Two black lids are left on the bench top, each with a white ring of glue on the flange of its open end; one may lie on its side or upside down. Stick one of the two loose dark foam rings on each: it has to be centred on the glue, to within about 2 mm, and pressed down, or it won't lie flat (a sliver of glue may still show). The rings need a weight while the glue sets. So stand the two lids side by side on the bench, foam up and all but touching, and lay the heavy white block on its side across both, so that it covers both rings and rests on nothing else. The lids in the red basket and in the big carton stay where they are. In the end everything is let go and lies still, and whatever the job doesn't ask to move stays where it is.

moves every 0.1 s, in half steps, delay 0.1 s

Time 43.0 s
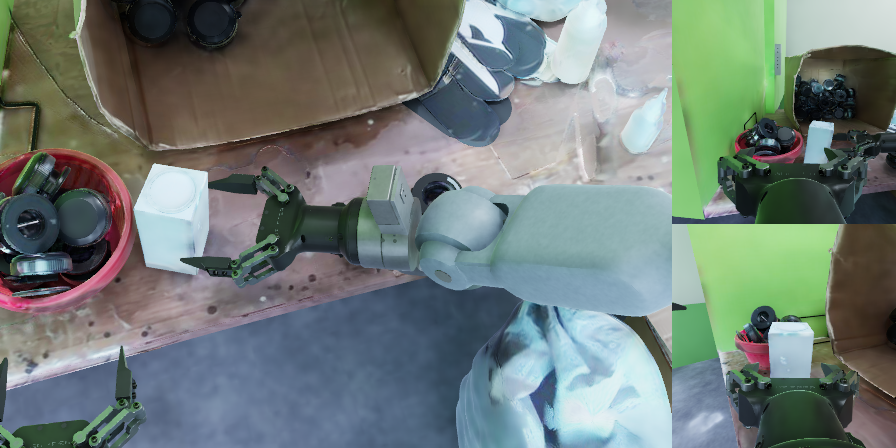C564 R456727360404521518520509598094e588653311 L435705318489524597599499511104e461686156

R480506504
R496504504500500500460
R498500502500500500460
R500500500500500500460
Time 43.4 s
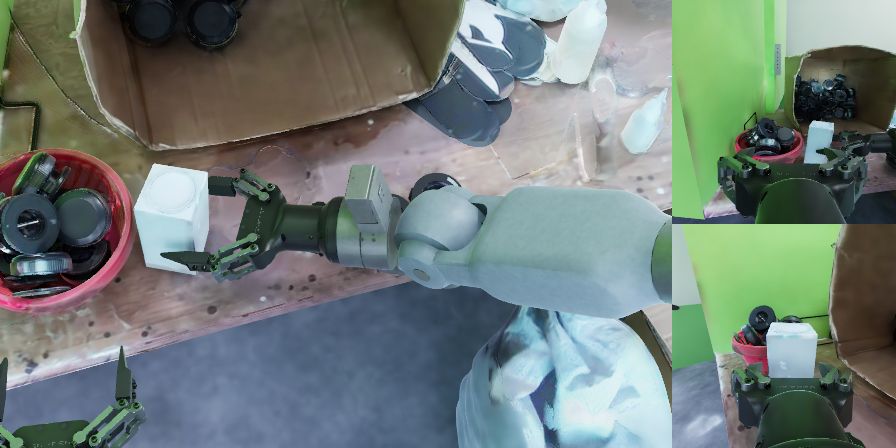C564 R452728361404521518520509598076e584655311 L435705318489524597599499511104e461686156

R500500500500500500475
R500500500500500500480
R500500500500500500480
R500500500500500500480
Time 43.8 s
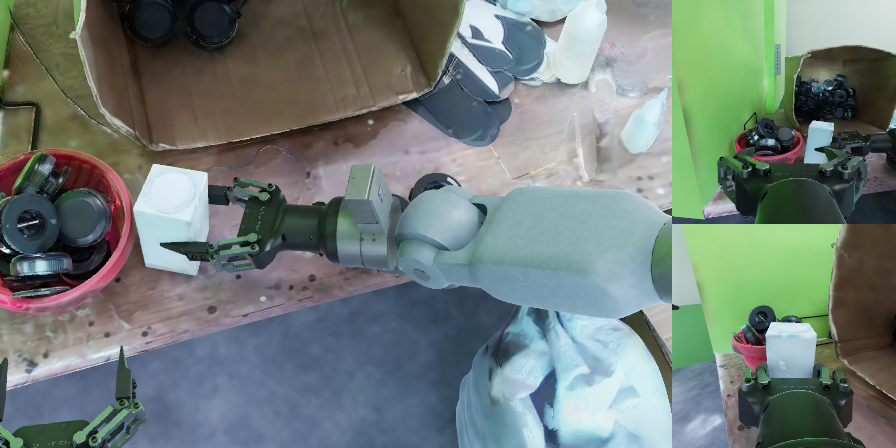C564 R452728361404521518520509598061e585654311 L435705318489524597599499511104e461686156

R510466501501498494490
R518430502501496490490
R531430507506492480490
R536456501507488471490e541428510
R546476500507486465490e536434505
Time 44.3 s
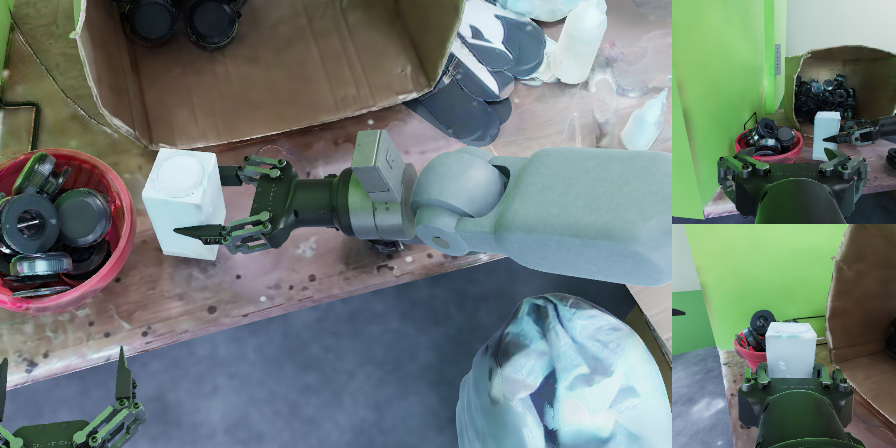C564 R458721361407534514517505598061e592644313 L435705318489524597599499511104e461686156

R548472505507486467490
R546468506507486467490
R548474505507486465490
R548476507507486467490
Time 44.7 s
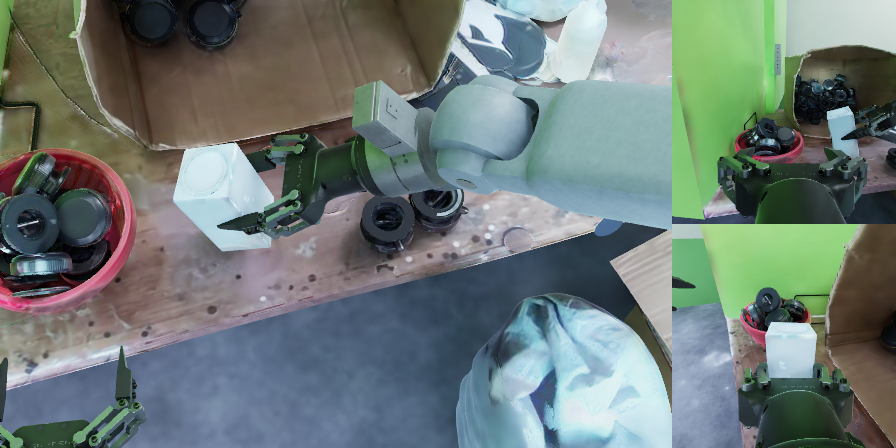C564 R469718362418557508508498600061e597630315 L435705318489524597599499511104e461686156

R550478507507486467490
R551484509507488465490
R549484509507488465490e491452505
R546484504507486465490e485456505
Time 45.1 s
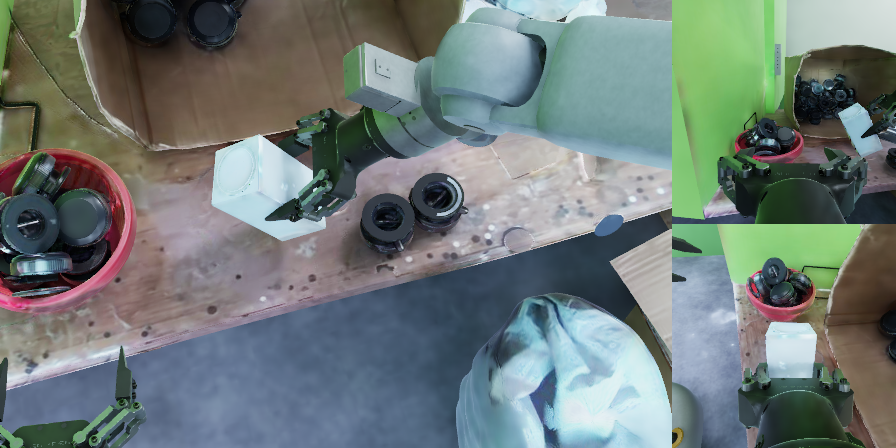C564 R481717363436577504497493600061e596618316 L435705318489524597599499511104e461686156

R546484506507486467490
R545486508507486465490
R551492511507488465490
R553492513507488465490
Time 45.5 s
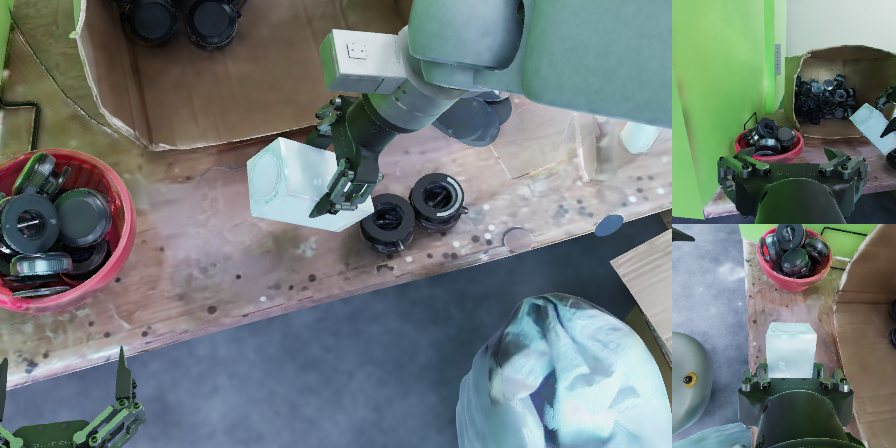C564 R492716363459591502485491598061e591609317 L435705318489524597599499511104e461686156

R555494511508488463490
R553496511508488463490
R551498511507488465490
R555500513508488463490e436450500
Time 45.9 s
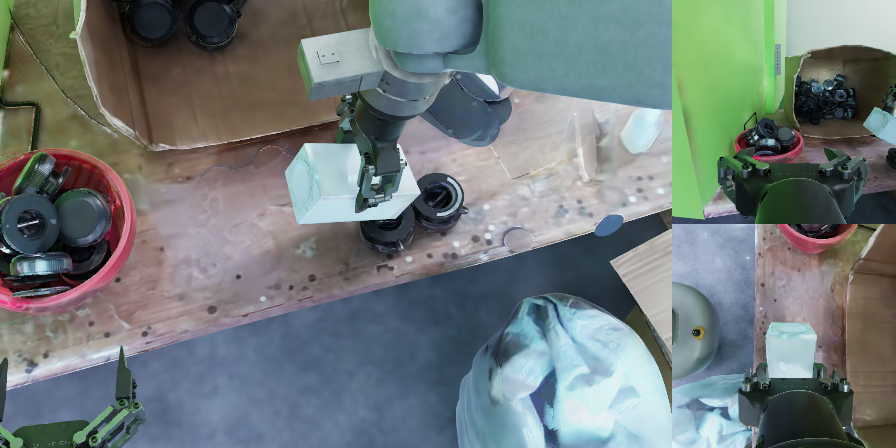C564 R503716364484599503473492596061e581600318 L435705318489524597599499511104e461686156

R555498513508488463490e430450499
R551498513508488463490
R547500513507490469490
R531500509504492478490
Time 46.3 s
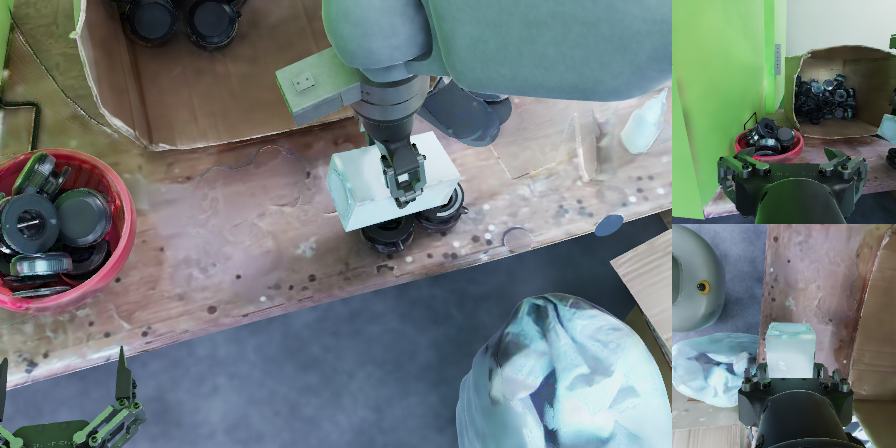C564 R514717366510599507463497593061e569592319 L435705318489524597599499511104e461686156

R523504510503496486490
R515508509503498490490
R514512505503498492490
R512512503503498492490
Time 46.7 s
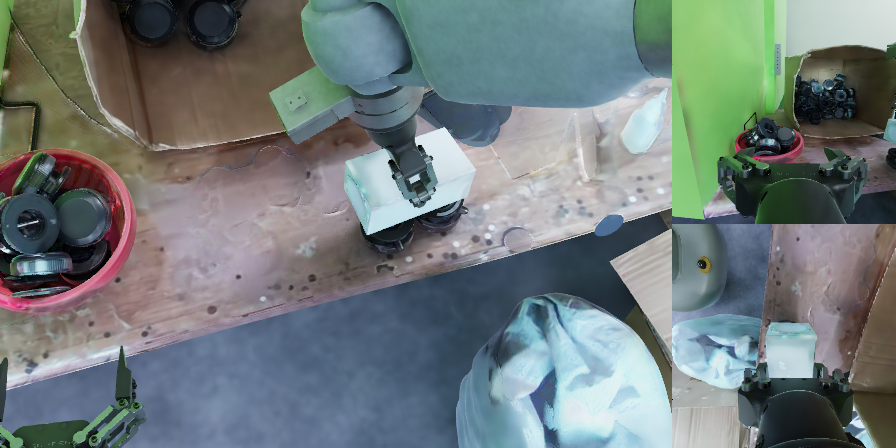C564 R518719367519598510460499591061e564592319 L435705318489524597599499511104e461686156

R512510505503498494490
R512510505503498494490
R511508507503498494490e482498498
R508506505e482496498
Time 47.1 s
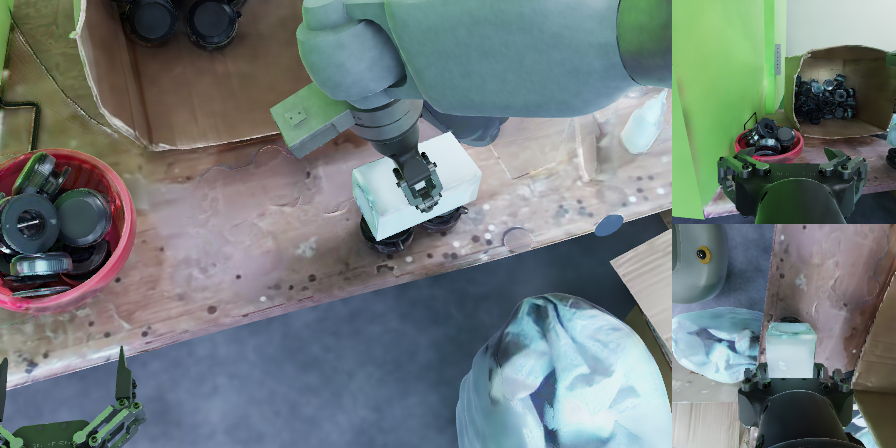C564 R520722366523597511458500591061e561593319 L435705318489524597599499511104e461686156

R503500506
R501496508
R499496506
R499496506
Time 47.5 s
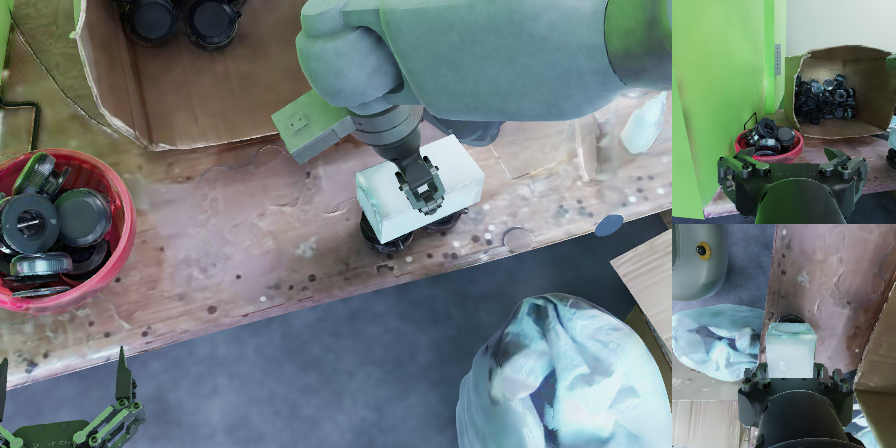C564 R521722367525596511458500591061e560593319 L435705318489524597599499511104e461686156

R500496504
hold
hold
hold
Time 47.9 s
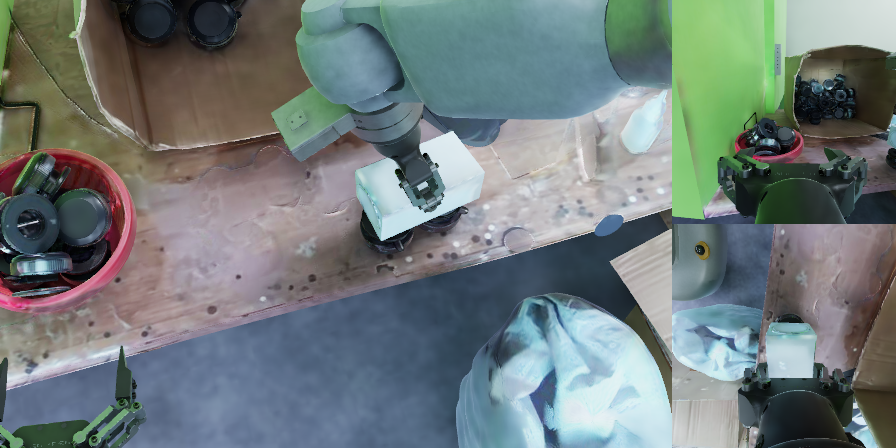C564 R521722367524596512458500591061e560593319 L435705318489524597599499511104e461686156

hold
R500512502
R500522502
R500526498
R500520498
R500512500
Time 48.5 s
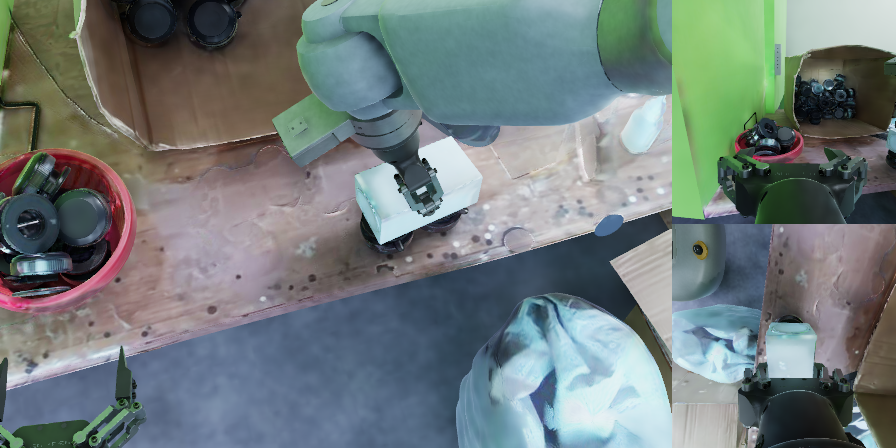C564 R521725367524596512458500591061e559594319 L435705318489524597599499511104e461686156

R500510500
R500510498
R500510496
R502510496498500498525
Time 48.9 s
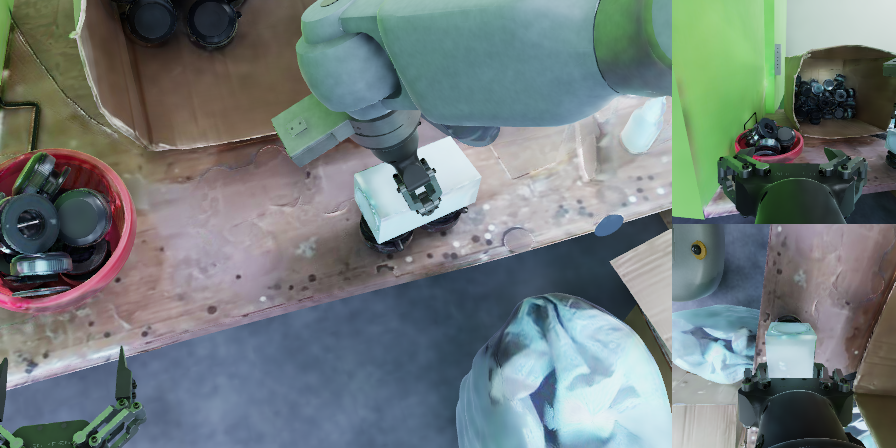C564 R520726368524596512458499591061e559595319 L435705318489524597599499511104e461686156

R502510496498500498525
R503510494498500500521
R500504496500500500506
hold
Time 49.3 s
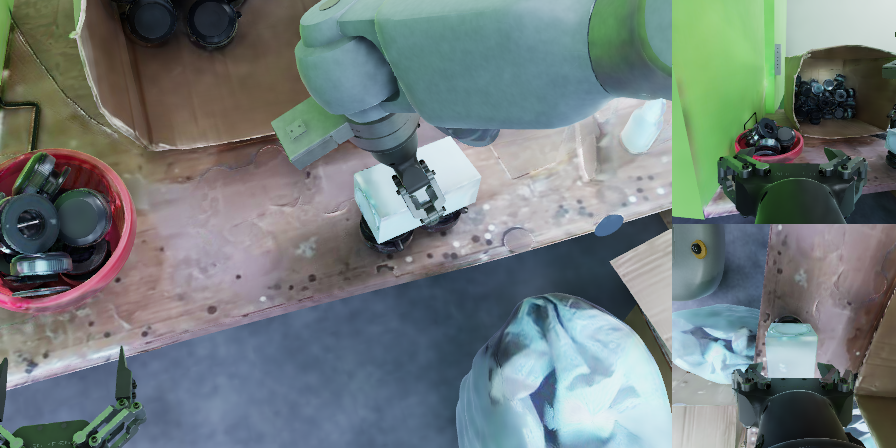C564 R521727368525596512458500591085e558596320 L435705318489524597599499511104e461686156

hold
hold
R503452494500500500519
R503406490500500500519
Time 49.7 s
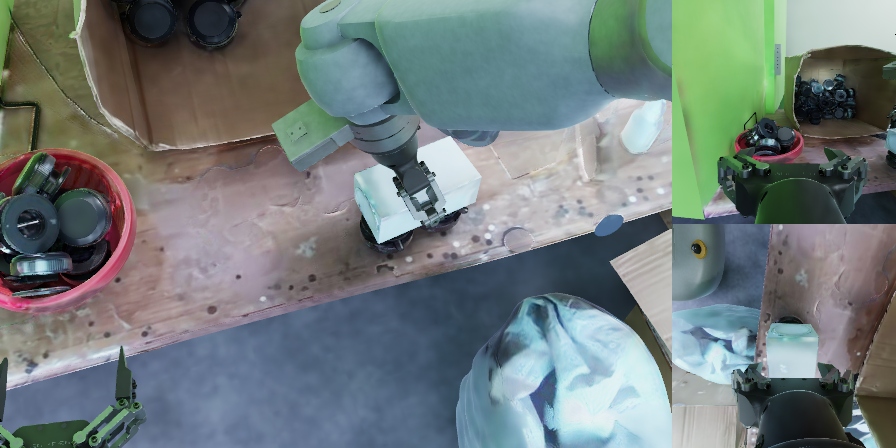C564 R521726367525596511458500591087e559594319 L435705318489524597599499511104e461686156

R508382483502500500514
R514390461
R511438469
R503480488
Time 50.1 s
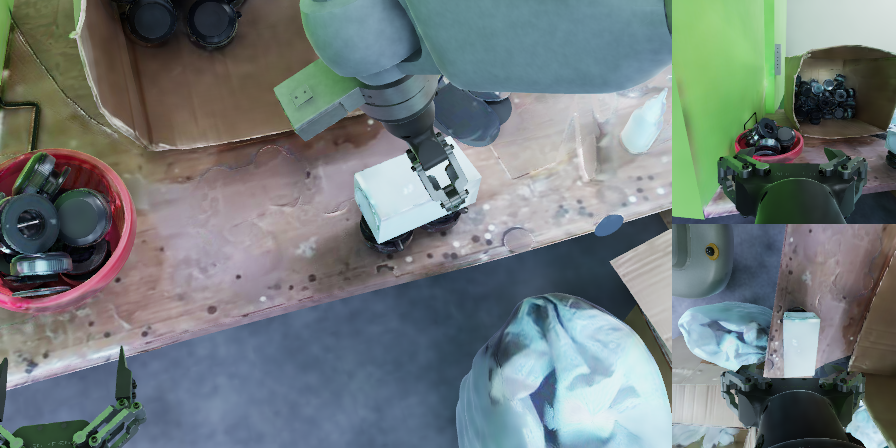C564 R523704362525596512458499591103e564580314 L435705318489524597599499511104e461686156

R502502496
hold
hold
hold
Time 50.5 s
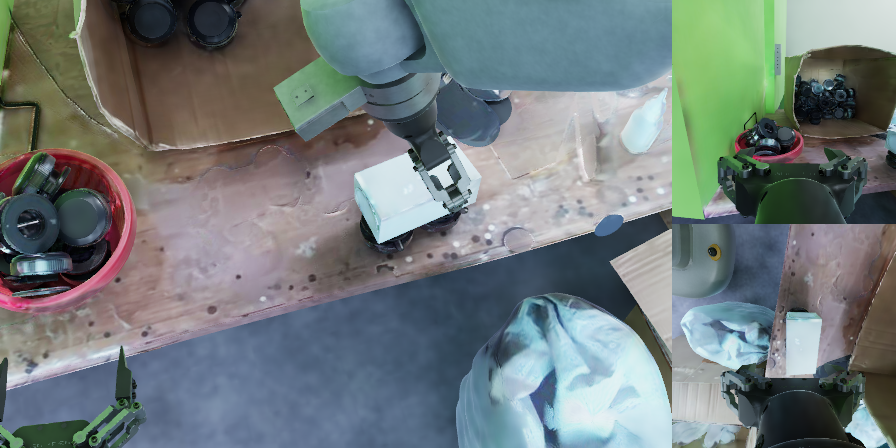C564 R523705362525596512458500591103e565579313 L435705318489524597599499511104e461686156

hold
hold
hold
hold
